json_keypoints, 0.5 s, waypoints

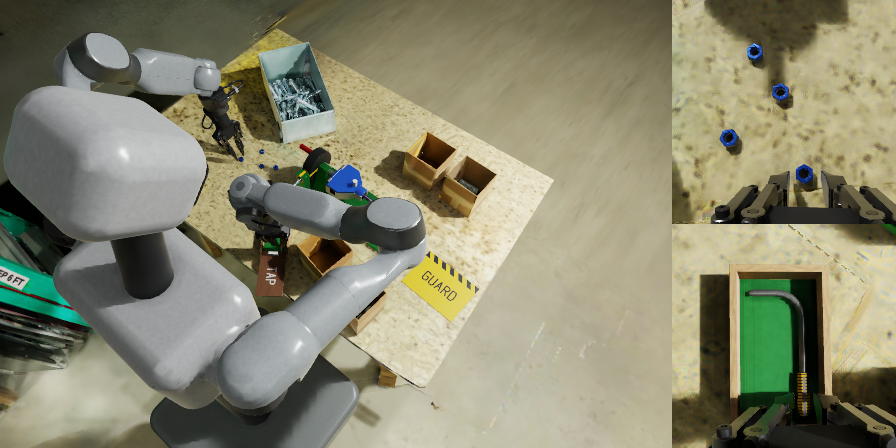R 330 97 30, 16 2 -99, 61 -79 9, 18. L 489 428 19, 0 -31 -95, -100 -1 0, 28. Camera -47 -406 1143, 41 33 -85, 63 -77 0
{"right": {"points": [310.5, 94.9, 148.6, 318.3, 111.7, 28.5, 341.5, 81.9, 31.8]}, "left": {"points": [488.7, 464.6, 133.6, 465.1, 427.6, 19.4, 512.8, 428.3, 19.3]}}

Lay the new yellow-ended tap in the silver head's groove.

{"right": {"points": [310.3, 95.1, 136.0, 317.9, 111.7, 15.9, 340.9, 82.1, 19.2]}, "left": {"points": [488.3, 463.1, 127.1, 465.2, 426.2, 12.9, 511.6, 426.9, 12.7]}}
